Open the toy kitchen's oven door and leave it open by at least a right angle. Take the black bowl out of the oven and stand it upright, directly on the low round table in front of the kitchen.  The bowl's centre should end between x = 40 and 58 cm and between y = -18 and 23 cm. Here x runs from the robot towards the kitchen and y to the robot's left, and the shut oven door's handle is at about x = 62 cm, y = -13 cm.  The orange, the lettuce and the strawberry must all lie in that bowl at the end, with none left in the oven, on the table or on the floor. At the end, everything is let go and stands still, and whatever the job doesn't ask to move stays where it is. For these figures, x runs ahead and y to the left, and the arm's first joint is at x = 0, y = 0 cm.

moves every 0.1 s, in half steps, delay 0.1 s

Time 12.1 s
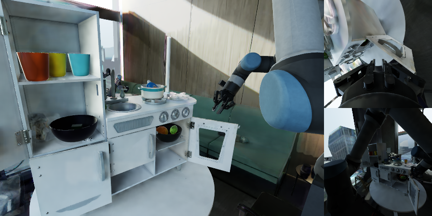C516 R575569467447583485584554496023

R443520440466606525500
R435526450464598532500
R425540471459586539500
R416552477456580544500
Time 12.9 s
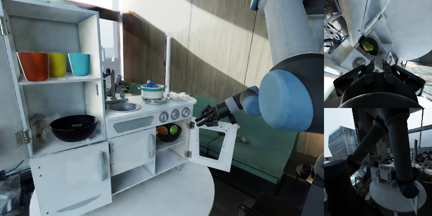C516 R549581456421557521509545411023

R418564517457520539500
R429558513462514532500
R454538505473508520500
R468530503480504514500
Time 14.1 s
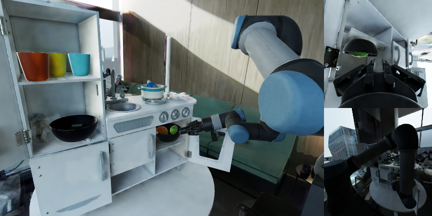C516 R530595459409538519482508402023

hold
R490504502
R482504504
R461510510
R446514515
R432520518
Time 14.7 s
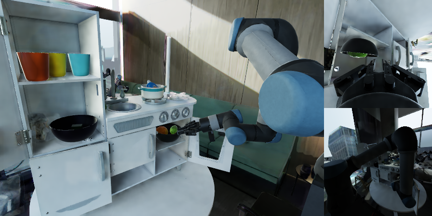C516 R527596460409537519482508402023

R432522518
R438524515
R446524515
R459520510
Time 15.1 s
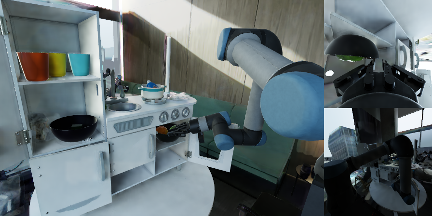C516 R513600463409537519483508402023

R467518509
R479514506
R487512505
R495506503
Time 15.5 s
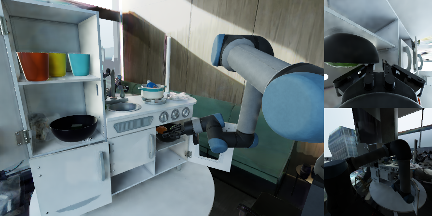C516 R508603465409537519483508402023

hold
hold
hold
hold
R500500500500500500477
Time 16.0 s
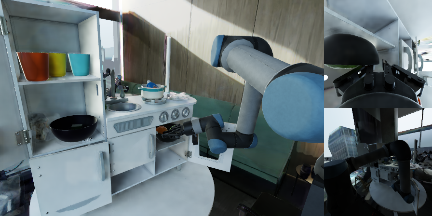C516 R507604465409537519483508402023

R500500500500500500477
R500498500500500500478
R500498500500500500493
R502496498500500500494
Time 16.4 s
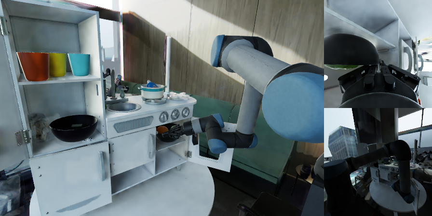C516 R507604465409537519483508402006

R504492497500500500494
R508486490500500500494
R513480485
R517480484
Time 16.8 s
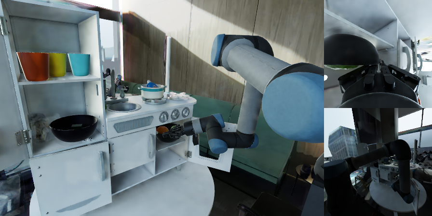C516 R508604464409538519483507402006

R516482487
R511488494
R506490501
R503490505
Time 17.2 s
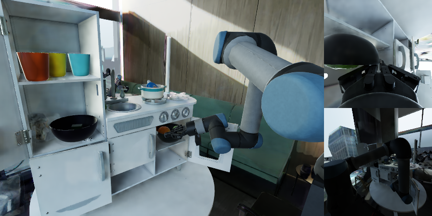C516 R510602460409538519483507402006

R501490506
R501490506
R501490506
R501494504
R500496502
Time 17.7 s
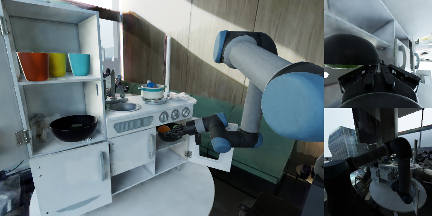C516 R510601461409538519483507402006

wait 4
R505500493
R511498483
R523496463
R532496446
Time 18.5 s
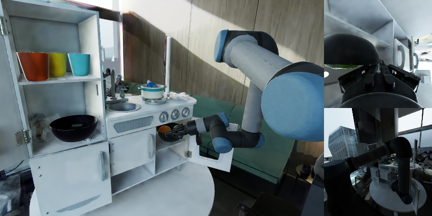C516 R512601459409538519483507402006

R545494423500496500494
R553494411
R555494411502492500494
R552498416502490500494
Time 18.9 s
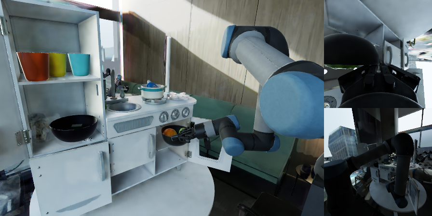C516 R520600445409538517485507401006

R548500425500484500494
R544500428500482500494
R543502432500480500494
R543504432502480500494
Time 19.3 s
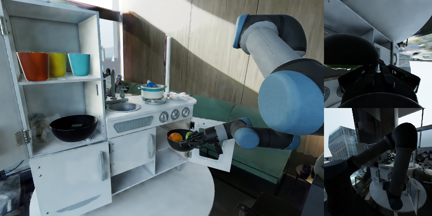C516 R528600433408538510492507401006

R539512433500478500494
R535518430500476500494
R525536425500472500494
R519548423500468500494
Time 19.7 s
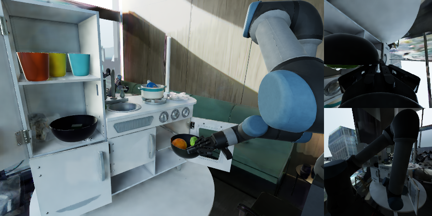C516 R535602419407537495508507401006

R504572420500464500494
R493586418500460500494
R482602420500460500494
R474606424498460500494
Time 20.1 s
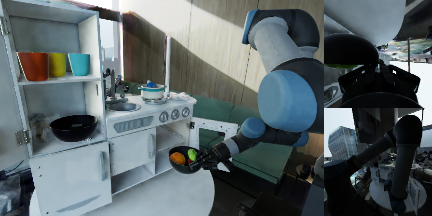C516 R536615405411538475530508405006

R469612431498462500494
R468614433498462500494
R473612448498468500494
R475608460498472500494
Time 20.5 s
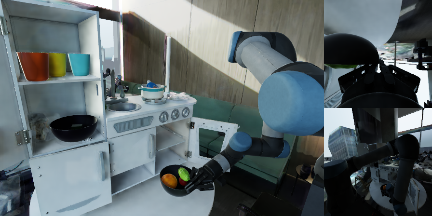C516 R531634394419538454552508415006

R481596475498480500494
R484586483498484500494
R490568490498490498494
R490558492498492498494
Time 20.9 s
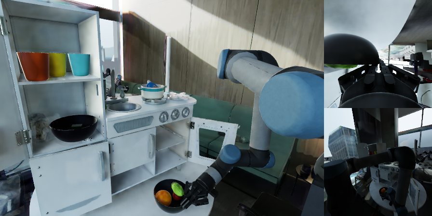C516 R528651392425538445562509422006

R494538491
R496528491
R498514488
R498510488
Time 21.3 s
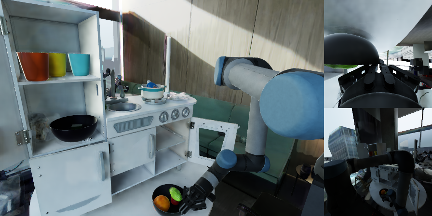C516 R527657392427538443564508423006

R498504490
R500504490
R500504490
R500504492
R499502496
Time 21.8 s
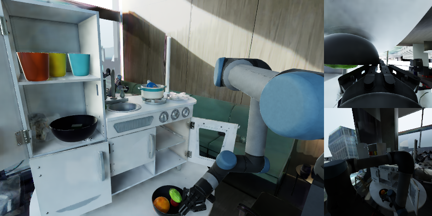C516 R527657391427538443564508423006

hold
hold
hold
R500500500500500500519
R500500500500500500519
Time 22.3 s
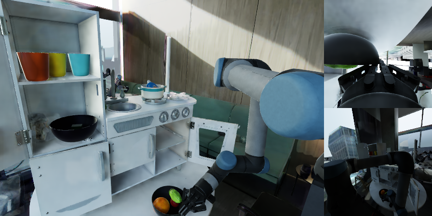C516 R527658391427537443564507424006

R502492502500500500519
R505484503500500500508
R512460508
R517442515
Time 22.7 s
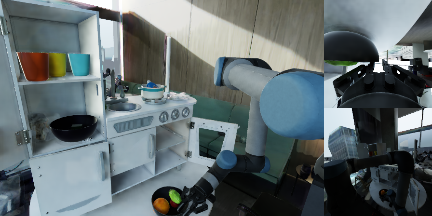C516 R527656391427537442564507424025

R526416525
R531404530
R531408530
R528420527
